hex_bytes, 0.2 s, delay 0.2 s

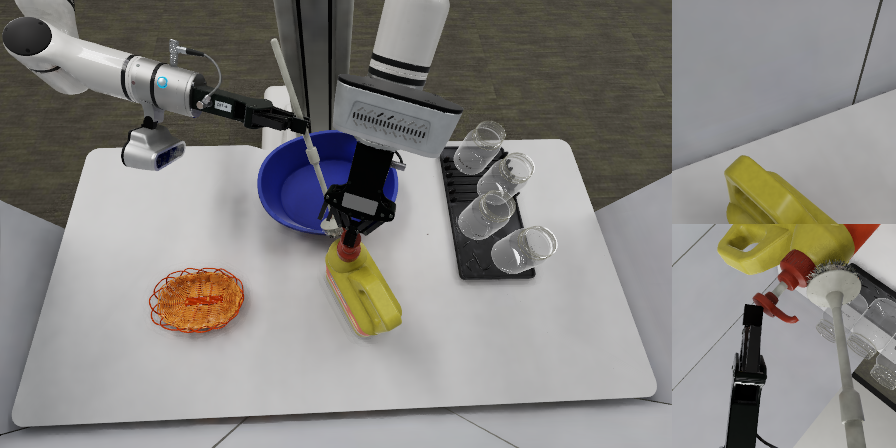R -44 350 283, 97 16 -18, 3 66 75, 16. L 28 398 135, -18 81 -56, -95 0 31, 0. Camera 650, 2 93 36, 100 -2 0

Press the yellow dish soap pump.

800800800800800800FFF7E5801816800800800FFF
